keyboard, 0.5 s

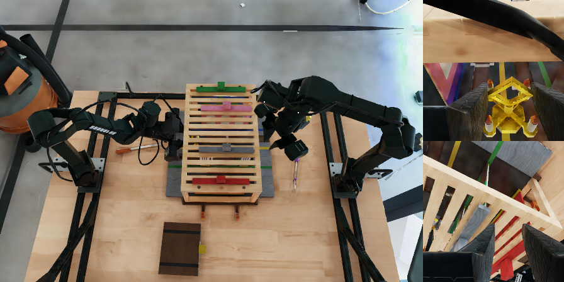R 173 796 350, -28 94 -18, 50 -1 -87, 24. L -72 942 436, 90 43 -1, -1 0 -100, 37. Camera 1047, 0 91 41, 100 0 0

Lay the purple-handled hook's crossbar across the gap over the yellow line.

R> d10 s3 q3 j2 x1 L> x5
